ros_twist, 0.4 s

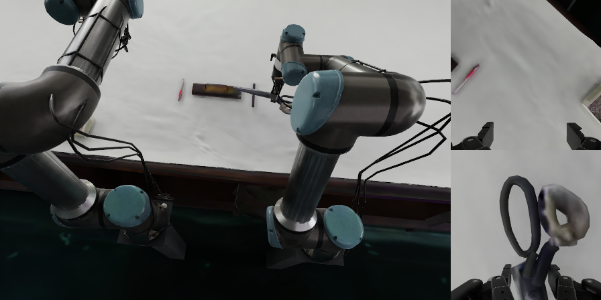R 558 -141 84, 0 0 -100, -94 33 0, 48. L 510 470 281, -1 0 -100, -67 74 1, 87. Camera -184 24 954, 47 2 -88, 9 -100 2

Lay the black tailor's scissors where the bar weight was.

right_twist: {linear: {x: -0.175, y: 0.232, z: -0.003}, angular: {x: 0.00, y: 0.00, z: 0.29}}
right_gripper: {position: 0.007}
left_twist: {linear: {x: 0.000, y: 0.000, z: 0.000}, angular: {x: 0.00, y: 0.00, z: 0.00}}
left_gripper: {position: 0.088}
